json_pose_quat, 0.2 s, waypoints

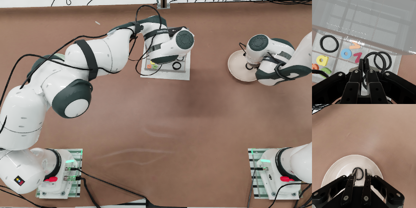R 520 -494 36, 24 -37 -90, -82 -57 1, 28. L 556 -40 106, 42 8 -90, 18 -98 0, 6. Camera -44 20 1046, 32 3 -95, 0 -100 -3
{"right": {"position": [0.520, -0.494, 0.036], "rotation": [0.111, 0.863, -0.452, 0.198], "gripper": 0.028}, "left": {"position": [0.556, -0.040, 0.106], "rotation": [0.019, -0.972, -0.090, -0.218], "gripper": 0.006}}

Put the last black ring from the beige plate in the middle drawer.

{"right": {"position": [0.514, -0.495, 0.035], "rotation": [0.107, 0.864, -0.452, 0.194]}, "left": {"position": [0.556, -0.057, 0.103], "rotation": [0.018, -0.977, -0.079, -0.197], "gripper": 0.000}}
